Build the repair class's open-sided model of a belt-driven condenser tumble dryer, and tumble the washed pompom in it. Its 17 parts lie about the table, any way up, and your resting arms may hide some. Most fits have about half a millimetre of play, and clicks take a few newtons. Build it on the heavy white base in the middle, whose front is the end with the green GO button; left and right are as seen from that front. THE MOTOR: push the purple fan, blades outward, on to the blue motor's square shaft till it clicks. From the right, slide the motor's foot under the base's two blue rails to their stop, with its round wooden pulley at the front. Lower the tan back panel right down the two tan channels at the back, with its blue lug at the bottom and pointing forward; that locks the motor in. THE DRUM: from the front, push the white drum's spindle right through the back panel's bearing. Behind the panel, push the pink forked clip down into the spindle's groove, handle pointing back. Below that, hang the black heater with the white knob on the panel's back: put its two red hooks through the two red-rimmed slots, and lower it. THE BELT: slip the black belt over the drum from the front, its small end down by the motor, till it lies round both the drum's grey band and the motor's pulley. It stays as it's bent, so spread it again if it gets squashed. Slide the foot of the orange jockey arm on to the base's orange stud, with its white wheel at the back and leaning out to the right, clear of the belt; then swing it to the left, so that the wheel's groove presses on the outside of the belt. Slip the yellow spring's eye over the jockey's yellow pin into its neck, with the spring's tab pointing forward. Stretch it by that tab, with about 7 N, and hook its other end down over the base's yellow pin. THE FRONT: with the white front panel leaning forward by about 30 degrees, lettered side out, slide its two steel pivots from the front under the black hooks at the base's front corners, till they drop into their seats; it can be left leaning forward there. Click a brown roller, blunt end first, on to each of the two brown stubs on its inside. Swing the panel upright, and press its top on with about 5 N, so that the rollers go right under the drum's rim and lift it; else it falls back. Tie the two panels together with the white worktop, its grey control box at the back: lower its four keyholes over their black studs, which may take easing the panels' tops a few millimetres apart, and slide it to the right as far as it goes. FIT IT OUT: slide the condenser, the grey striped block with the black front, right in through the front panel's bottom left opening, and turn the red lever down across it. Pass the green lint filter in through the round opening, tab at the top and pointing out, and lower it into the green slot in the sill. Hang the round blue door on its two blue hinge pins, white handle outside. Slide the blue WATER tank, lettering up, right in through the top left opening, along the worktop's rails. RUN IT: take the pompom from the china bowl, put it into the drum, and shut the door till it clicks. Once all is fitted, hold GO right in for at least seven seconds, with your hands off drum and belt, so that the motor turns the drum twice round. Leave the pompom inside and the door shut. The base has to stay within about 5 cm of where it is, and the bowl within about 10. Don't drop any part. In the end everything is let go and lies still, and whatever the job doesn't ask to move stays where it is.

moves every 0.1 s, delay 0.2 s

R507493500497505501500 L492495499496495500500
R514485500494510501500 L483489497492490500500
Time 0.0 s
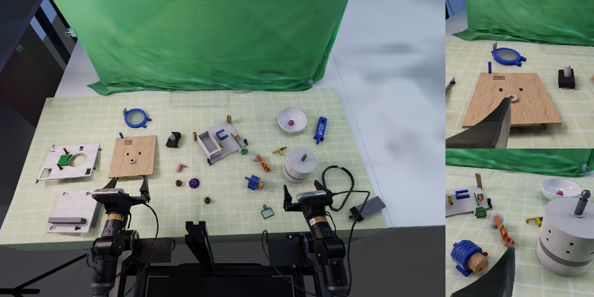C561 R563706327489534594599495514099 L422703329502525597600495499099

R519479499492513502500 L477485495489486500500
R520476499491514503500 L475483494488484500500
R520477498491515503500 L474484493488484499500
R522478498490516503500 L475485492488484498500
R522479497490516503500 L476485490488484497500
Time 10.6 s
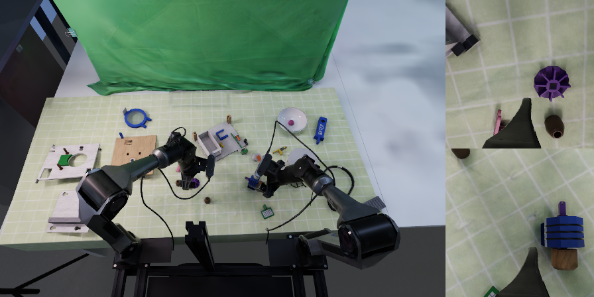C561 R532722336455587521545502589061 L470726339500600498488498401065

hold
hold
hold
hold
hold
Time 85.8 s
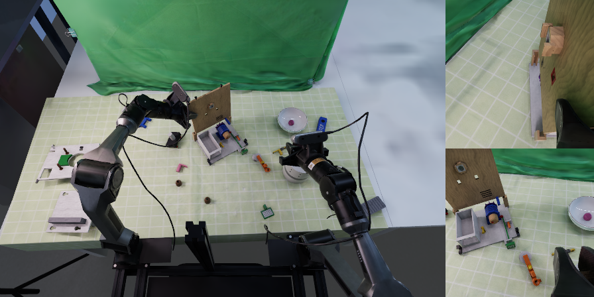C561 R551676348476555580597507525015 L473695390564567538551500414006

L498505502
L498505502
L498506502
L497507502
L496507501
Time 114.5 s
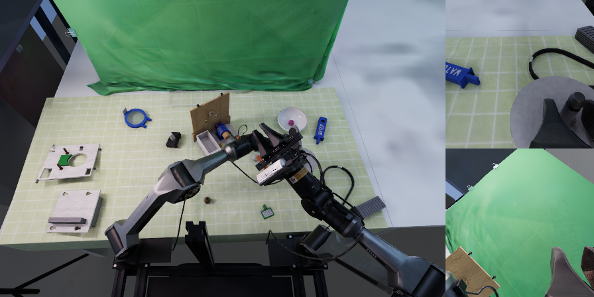C561 R521641339439474575561424524021 L572709353587550500500500400028

L500500500500500500487
L500500501500500500490
L500500501500500500490
L500500501500500500490
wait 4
L499496501
L499493502
L499485502
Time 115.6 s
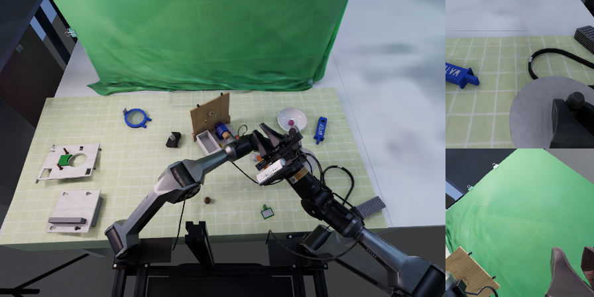C561 R521641339439474575561424524021 L572709352587550499500500400012

L499477502
L495468507497497498490
L491461513495494496490
L485456520490490495490
L480450527488487493490
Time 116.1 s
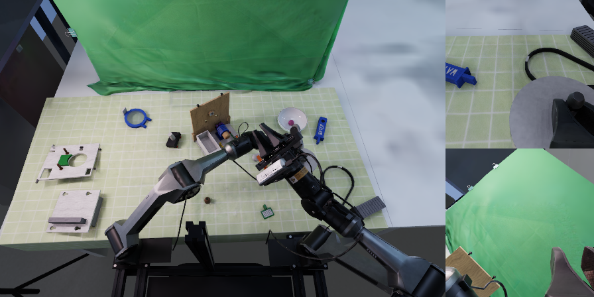C561 R521641339439474575561424524021 L572706351585552497500495400012

L482455525490489494490
L480456525490489493490
L478457524488488493490
L482463518490490494490
R502493501 L480462518488489493490
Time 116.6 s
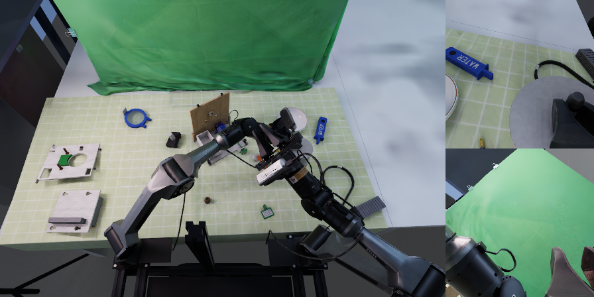C561 R521641339439474575561424524021 L564695361587549502514479403012

R504485502501502500500 L477461519486488493490
R503485502 L481467515488491494490
R513473501507506499500 L478464517487490493490
R522463501512510500500 L474461520485488492490
R529459499516513499500 L469456521482486491490
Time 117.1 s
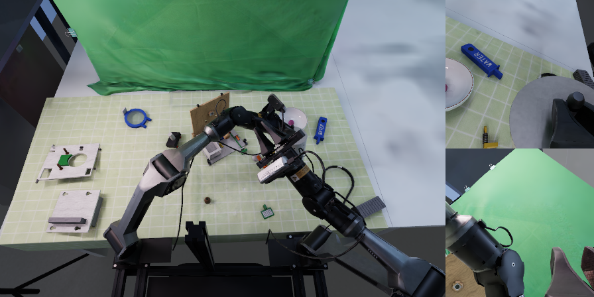C561 R522637340440473576562424521021 L557686367589546506525462411012

R532461498518514498500 L466453521481486490490
R531467496518514497500 L466455520482486490490
R528471494518514496500 L467457518482487490490
R518480495513509497500 L477467511487490492490
R516485496513510495500 L476468510487491491490
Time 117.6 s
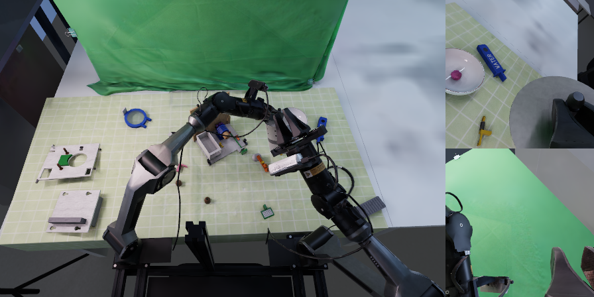C561 R534623339454457577562422493021 L544673376591541512536440429012

R516488496514511493500 L472466511485489491490
R512492496511509495500 L479470507488492492490
R509503502509509492500 L475467508487491491490
R508510506509511488500 L471464510486490490490
R506510506507509490500 L477470507489492491490
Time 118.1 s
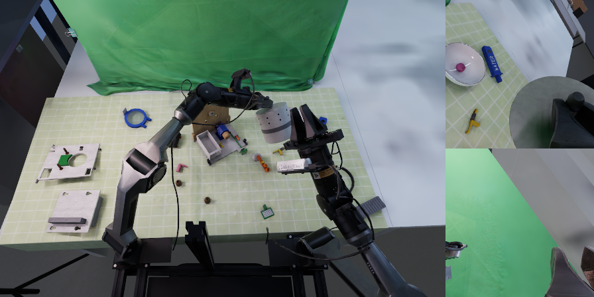C561 R541618337461445574555422471021 L535665380592537516539426446012

R500520514502505490500 L477469506489492491490
R497530523497504490500 L477470505489492491490
R496536528495504490500 L477471504488492491490
R495539529492503492500 L475469504488492491490
R496539528491502493500 L474469504488491491490
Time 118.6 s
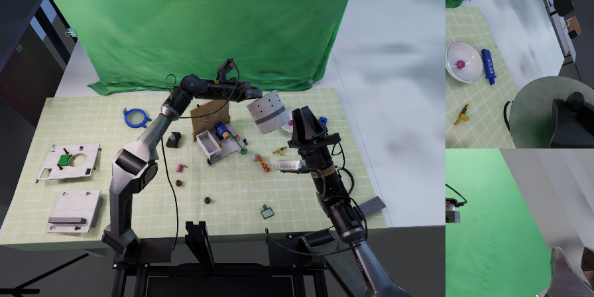C561 R542625342460447575540417462021 L526657383592533520538415464012

R497537526490502494500 L475470504488492491490
R499527520493502495500 L482475502492494492490
R498524517493501496500 L490482500496496494490
R499522515494501498500 L495486499499498496490
R498522514493501498500 L497488499500498496490
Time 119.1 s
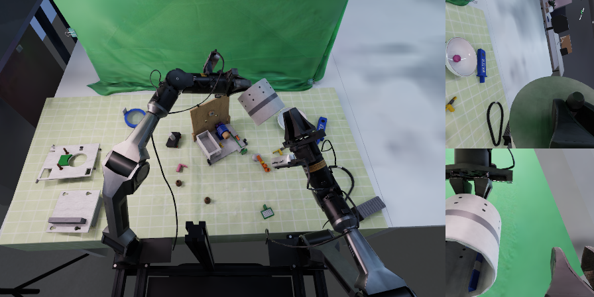C561 R540636350459457580534411470021 L518651385592530524535408480012

R499520513494501498500 L498487499500499496490
R500517512495501498500 L498488499500499497490
R500516511495501498500 L498488500501499497490
R500514510495501499500 L498490500
R499514509495501499500 L499492500
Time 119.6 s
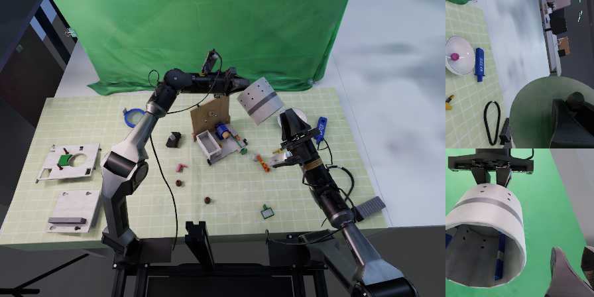C561 R540642353458463583532409475021 L518650385593529524534408481012

R499515509495501498500 L500495501
R500514509496501498500 L500498502
R500512508496501499500
R500510506497500499500
R500507505
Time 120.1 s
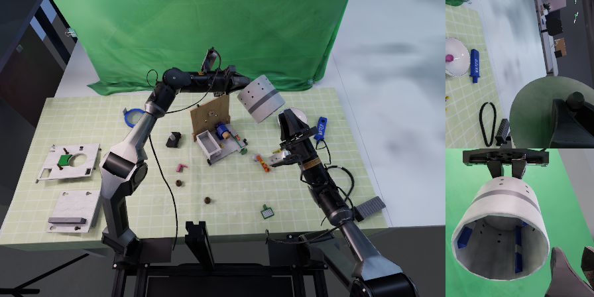C561 R540645355458465584532408478021 L518648384593527525532407480012

R500507504
R500506504
R500506504
R500505504
R500503503
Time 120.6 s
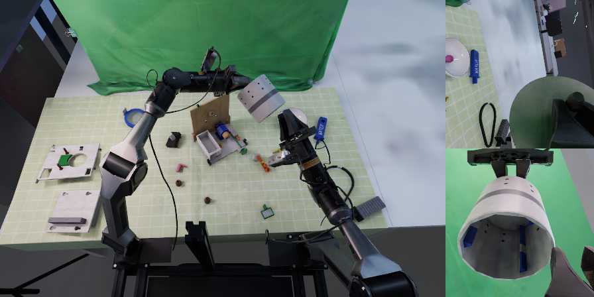C561 R540646355458466584531407479021 L518648384593527525532407480012

R500502501
hold
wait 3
R500500506
R499500513499501500500
R496497516
